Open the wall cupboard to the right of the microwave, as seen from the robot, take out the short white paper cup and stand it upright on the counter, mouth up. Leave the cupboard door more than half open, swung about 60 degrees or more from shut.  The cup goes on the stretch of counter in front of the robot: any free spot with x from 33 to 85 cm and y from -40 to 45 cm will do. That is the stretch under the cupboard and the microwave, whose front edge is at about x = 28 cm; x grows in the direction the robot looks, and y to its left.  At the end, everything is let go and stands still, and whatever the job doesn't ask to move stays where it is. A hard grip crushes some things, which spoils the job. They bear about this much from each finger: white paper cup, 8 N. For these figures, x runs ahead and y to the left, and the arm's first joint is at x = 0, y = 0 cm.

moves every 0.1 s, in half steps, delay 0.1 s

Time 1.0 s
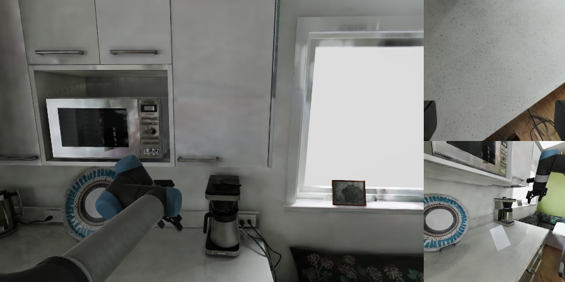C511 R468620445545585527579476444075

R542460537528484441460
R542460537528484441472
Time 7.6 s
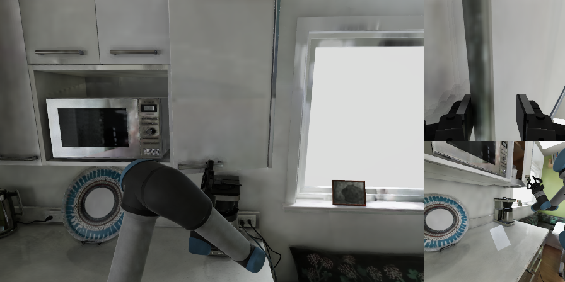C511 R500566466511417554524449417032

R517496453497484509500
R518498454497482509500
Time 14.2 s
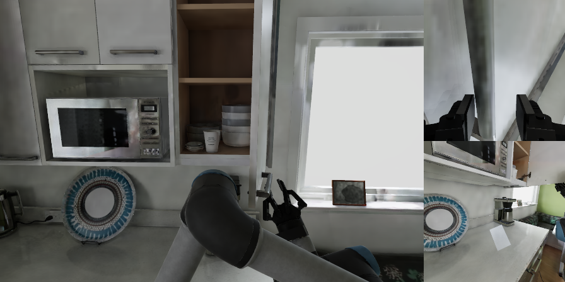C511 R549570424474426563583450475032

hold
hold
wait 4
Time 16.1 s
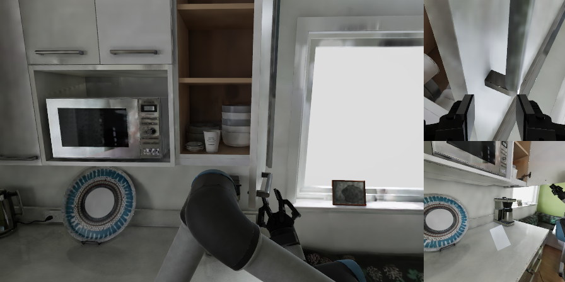C511 R549581431486432572585455474032

R485522530489506509500
R481518532489506509500
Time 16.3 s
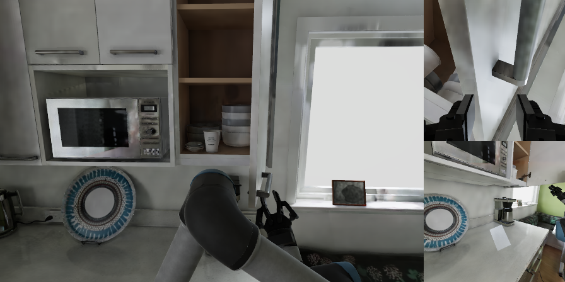C511 R548583433488433573586456474032

R477516536488506510500
R474516539488506510500
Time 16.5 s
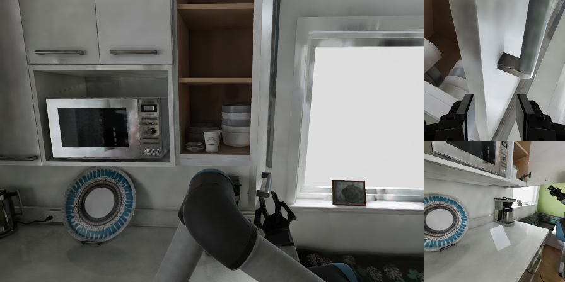C511 R547585435490435575586457473032

R473516540485508510500
R472516542485508510500
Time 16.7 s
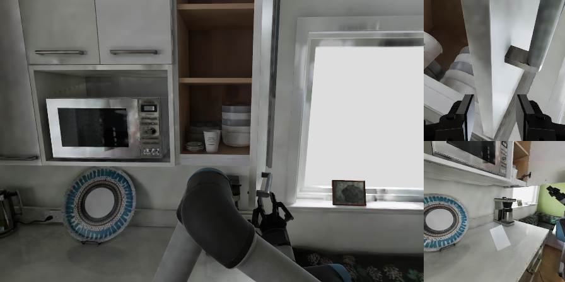C511 R546586437493436577587458473032

R474514536486506509500
R471512536486506509500
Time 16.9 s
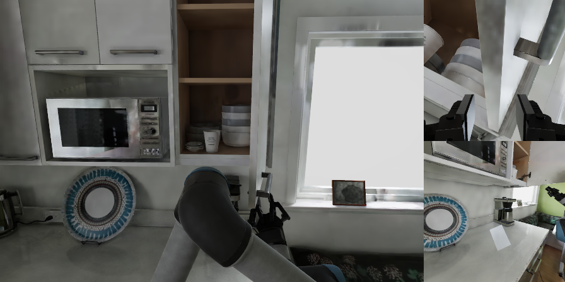C511 R544587439496439579587460473032

R470508538488506510500
R467506538488506510500
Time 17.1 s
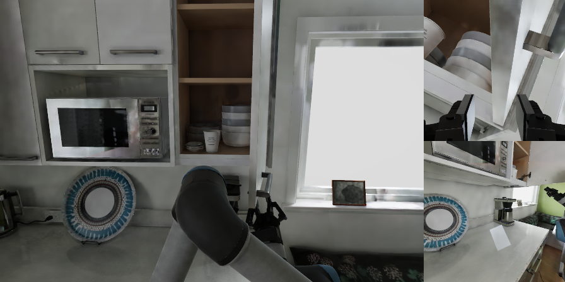C511 R543588441499441581588461473032

R466506539486506512500
R464504541485506510500
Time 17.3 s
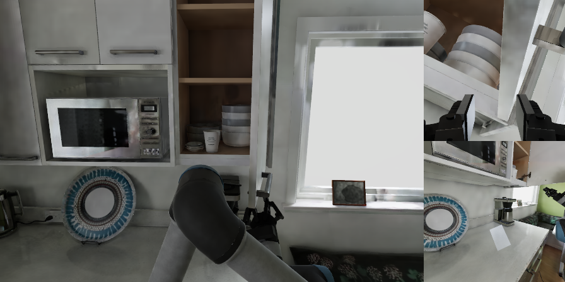C511 R541588443501443582588462473032

R464504541485506510500
R469504536486506509500
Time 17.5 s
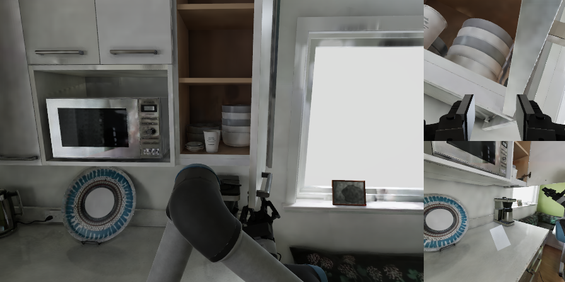C511 R540589445503445584589464473032

R469500536486506509500
R469496536486506509500
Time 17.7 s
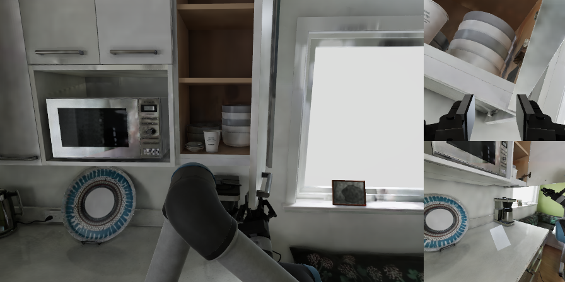C511 R538589447506448585589465472032

R467494538485506510500
R464492538485506510500
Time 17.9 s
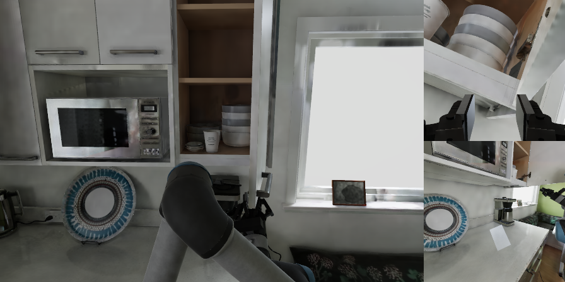C511 R536589450508450586590466472032

R463492539483506512500
R463492539483504512500
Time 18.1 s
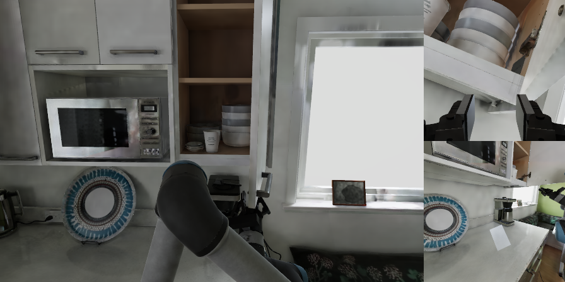C511 R534589452511453588590467472032

R468492534486504509500
R470490532486504509500
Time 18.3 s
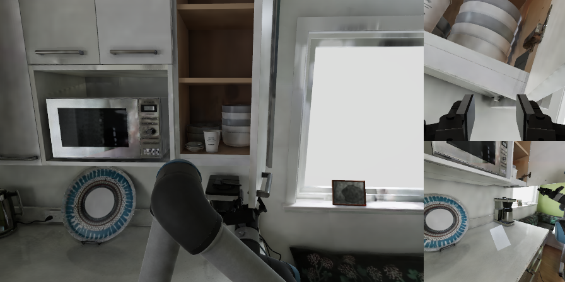C511 R533588454513456589591469472032

R470486532486504509500
R468482534485504510500
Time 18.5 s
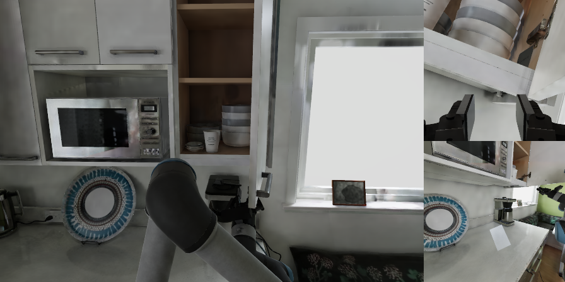C511 R531587456515460590591470471032

R467480535483502512500
R464478535483502512500
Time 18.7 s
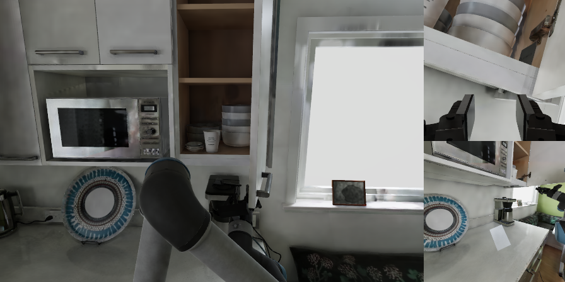C511 R530587458516462591591471472032

R464478535482502510500
R455464548475504515500
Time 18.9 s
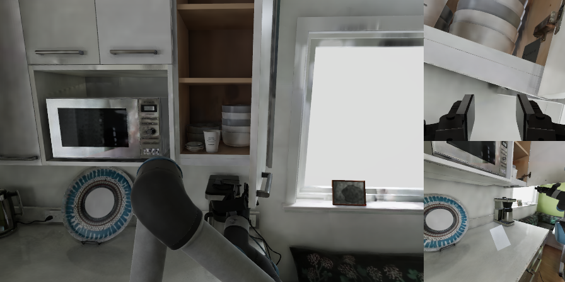C511 R528585460518466592592473472032

R445450558468506519500
R437436570461506524500
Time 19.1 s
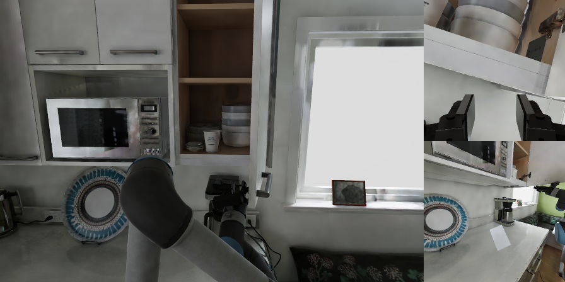C511 R526583462520471594593474472032

R432428576457506528500
R425424580451506531540
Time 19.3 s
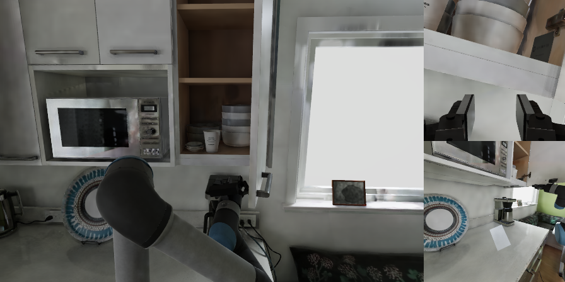C511 R521578468524482596594478473032

R421420585447506533540
R415416588444504533540
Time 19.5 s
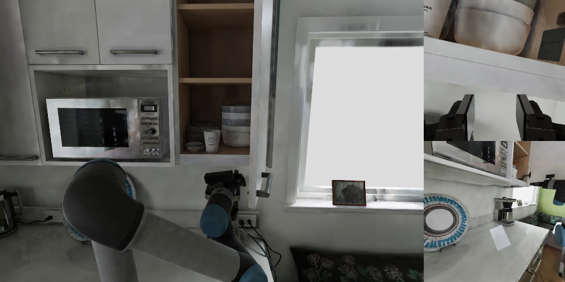C511 R519574471525490596595481473032

R412412590442504533540
R410410593440502534540
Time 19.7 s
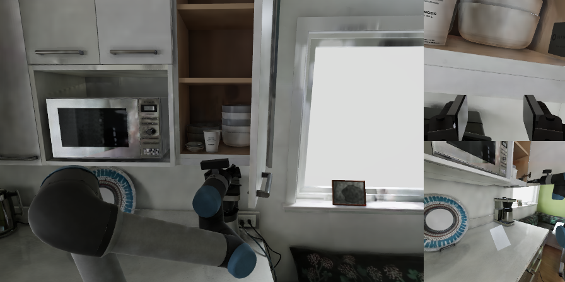C511 R515570477527502596595485474056

R408408595439502533529
R411408598440500534514
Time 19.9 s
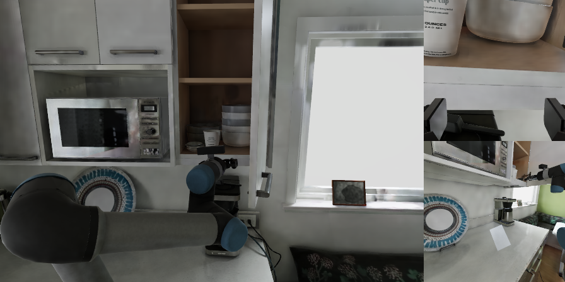C511 R509564484526520594596491475075

R415408596442500533513
R426416587447498530507
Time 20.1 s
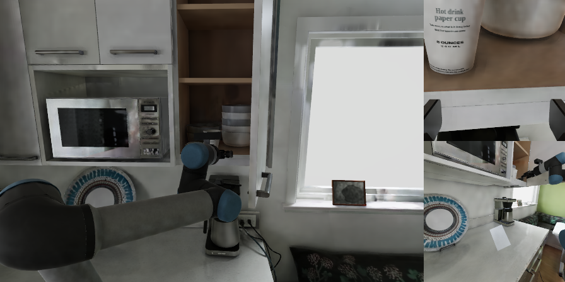C511 R506560489525530592597494476084

R437426578454498525500
R454446555467498518500
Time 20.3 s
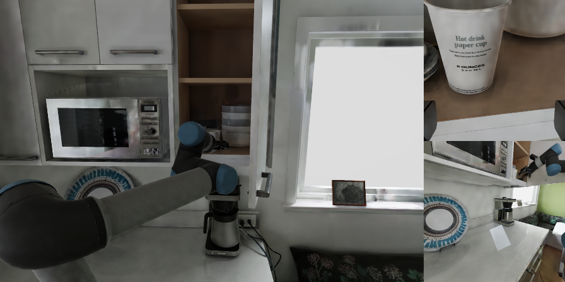C511 R502555494523541588597497476085

R469464536479498511500
R479478519489500506500
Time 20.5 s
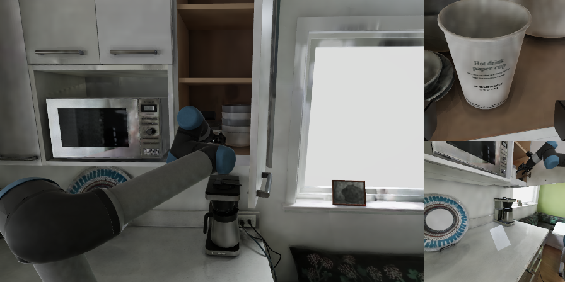C511 R500552498521548585597499477085

R489486509
R493492504
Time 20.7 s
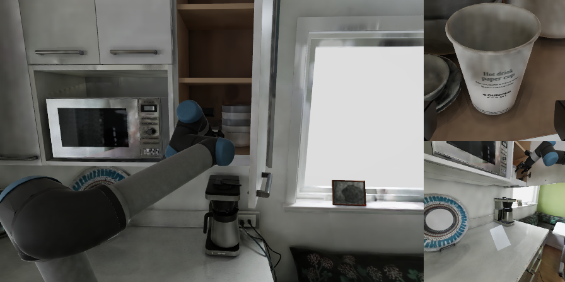C511 R499551499520550584597500477085

R494494503
R496496502
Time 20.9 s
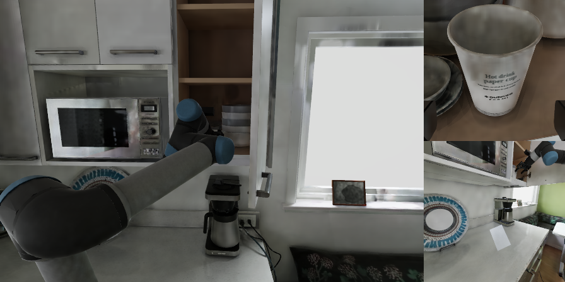C511 R498551499520550584597500476085

R497496500
hold
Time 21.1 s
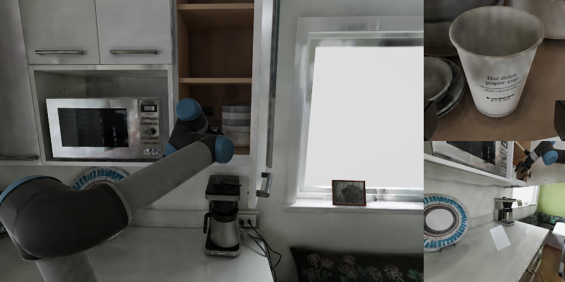C511 R498550499520550584597500477085

hold
hold
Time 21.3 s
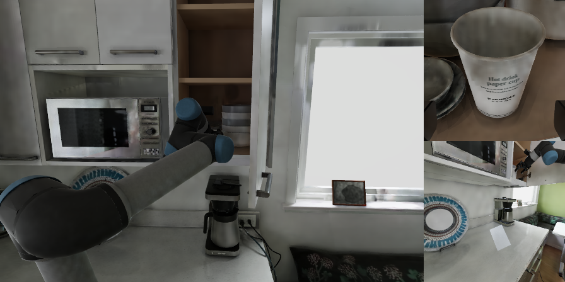C511 R498550499520550584597500477085

hold
R505502510
R508506521
R511508532
R513510539
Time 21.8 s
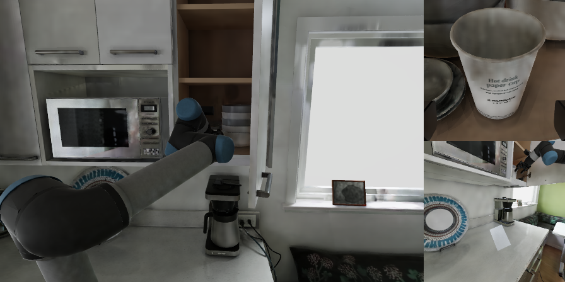C511 R499551501520550584597500477085

R514510543
R512508536
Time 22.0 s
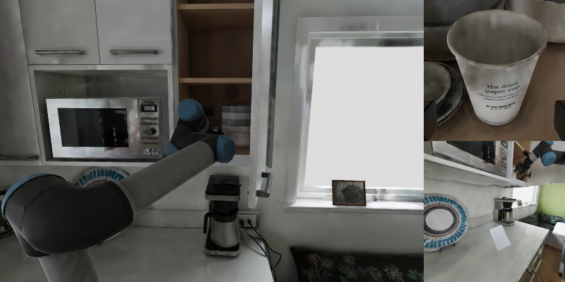C511 R499551503520550584597500477085

R511506538
R511506541
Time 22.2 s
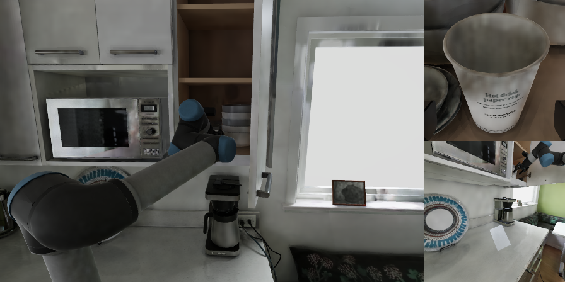C511 R500552505520550584597500477085

R511504544
R511504546
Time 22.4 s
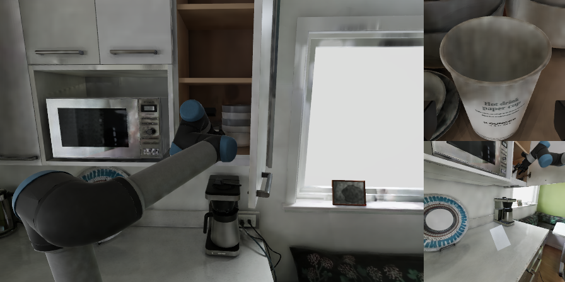C511 R501552507520550584597500477085

R511504549
R510504539
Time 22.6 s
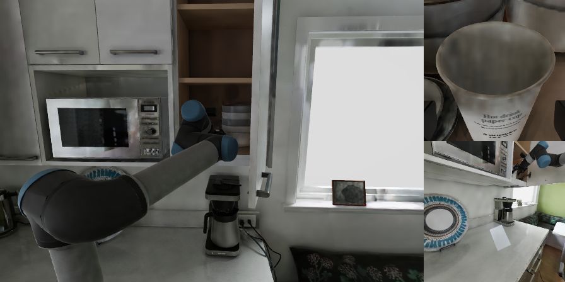C511 R501552510520550584597500477085

R508504535
R508504532
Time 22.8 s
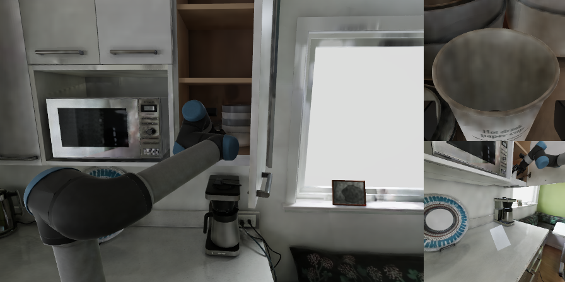C511 R502552512520550584597500477085

R506502525500500500487
R505502518500500500487
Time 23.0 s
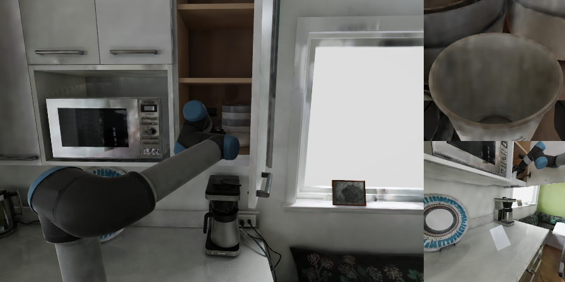C511 R502553514520550584597500477085

R503500511500500500487
R502500507
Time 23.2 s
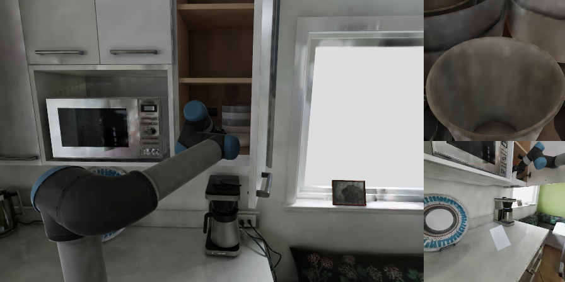C511 R502553515520550584597500477077

R502500504500500500495
hold
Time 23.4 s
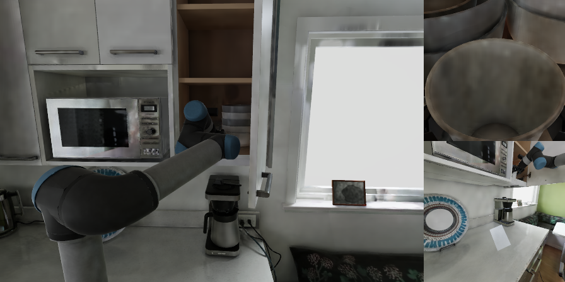C511 R502553515520550584597500477072

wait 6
R499494499
R499486499
R499476499
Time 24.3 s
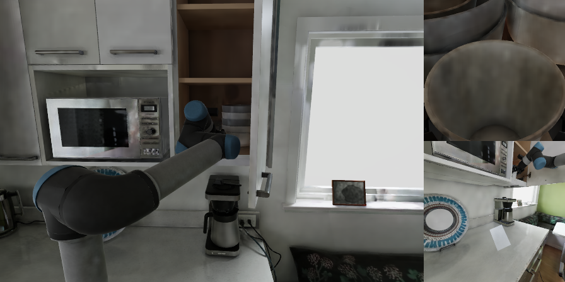C511 R503552516520550584597500477072

R499470499
R498460496
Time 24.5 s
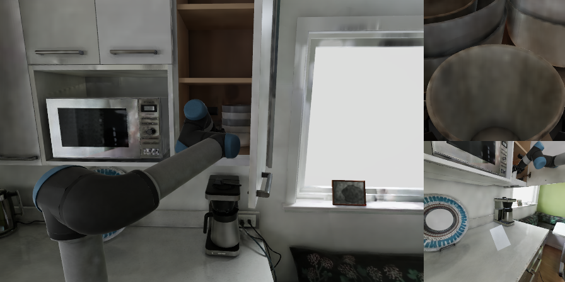C511 R503551515520550584597500477072

R500454492
R497450483
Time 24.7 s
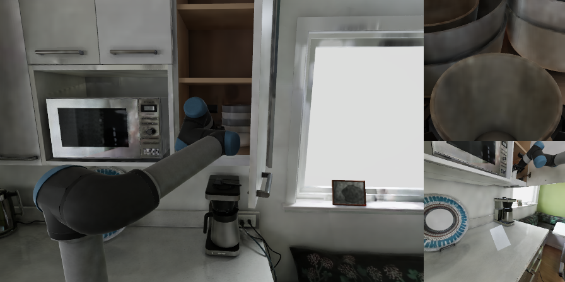C511 R502548515520550584597500477072

R495446473
R495458476
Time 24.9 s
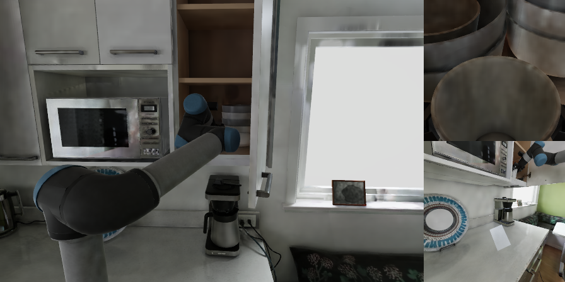C511 R502545514520550584597500477072

R497468480
R498480487
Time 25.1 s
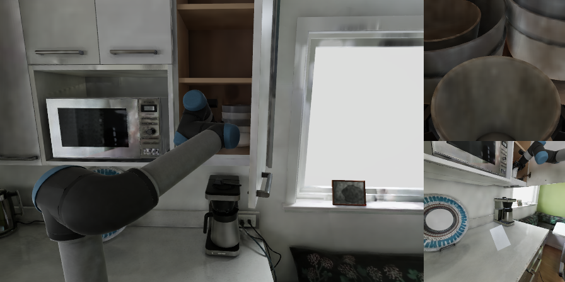C511 R502543513520550584597500477072

R500488492
R501494493
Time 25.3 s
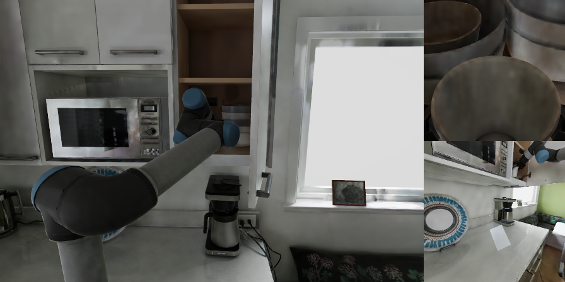C511 R502542513520550584597500477072

R500496494
R500496494
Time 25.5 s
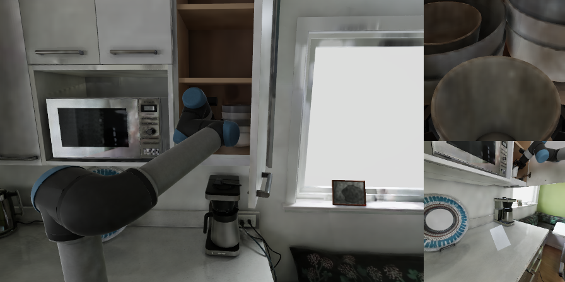C511 R502542512520550584597500477072

R500498497
hold
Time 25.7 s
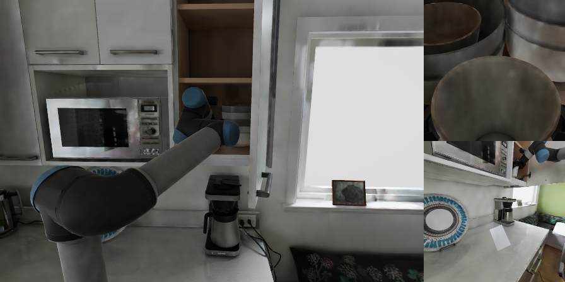C511 R502541512520550584597500477072

hold
hold
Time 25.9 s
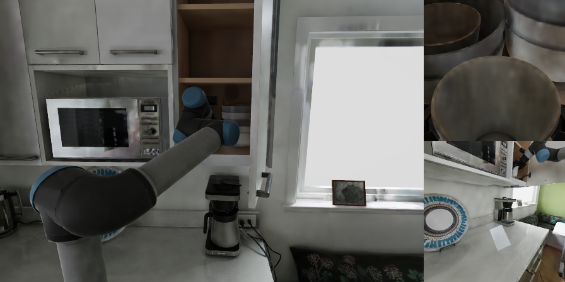C511 R502541511520550584597500477072

hold
R501500484
R502494439500502500500
R500492374500506500500
R491494308500510500500
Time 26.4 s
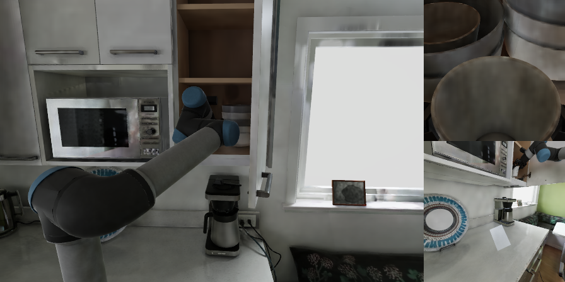C511 R502541508520550584597500476072

R473508255499514501500
R471512297499512501500
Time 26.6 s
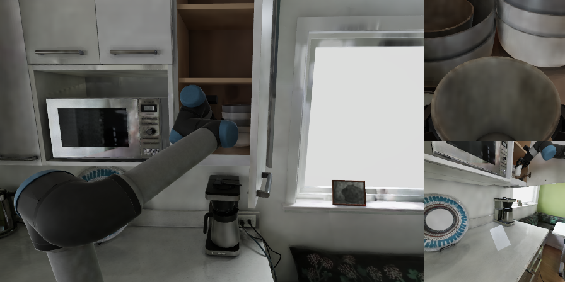C511 R502540495522550584597500474072

R454532286499514501500
R437554293500514500500
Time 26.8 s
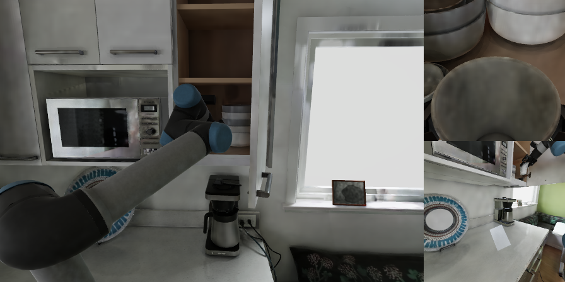C511 R500540482525550583596500471072

R426572299500516500500
R422582323500514500500
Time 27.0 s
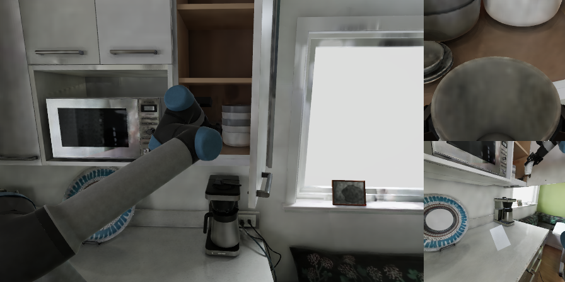C511 R496543469527550582595500469072

R435576368500512500500
R456556415500508500500
